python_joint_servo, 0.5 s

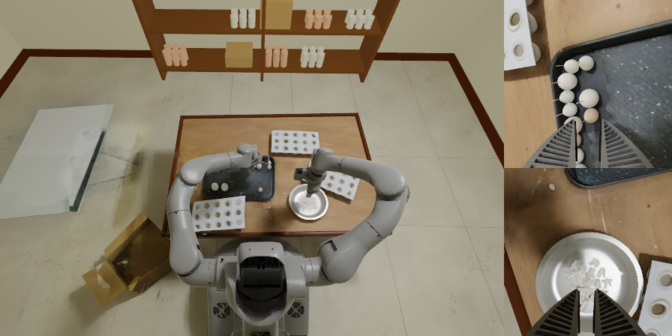R joints 82 -48 -145 -116 63 -53 38, 439 -262 122, -1 -1 -100, 97 -26 0, 18. L joints -49 16 118 -81 -39 44 -33, 657 18 74, 37 -8 -92, -91 18 -38, 31. Camera -145 17 1382, 51 1 -86, -1 -100 -1
right.servo_j([1.436, -0.830, -2.531, -2.021, 1.106, -0.918, 0.658])
right.gripper.move(0.018)
left.servo_j([-0.858, 0.278, 2.067, -1.418, -0.676, 0.764, -0.582])
left.gripper.move(0.031)

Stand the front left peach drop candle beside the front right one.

right.gripper.move(0.020)
left.servo_j([-0.850, 0.272, 2.072, -1.406, -0.671, 0.755, -0.586])
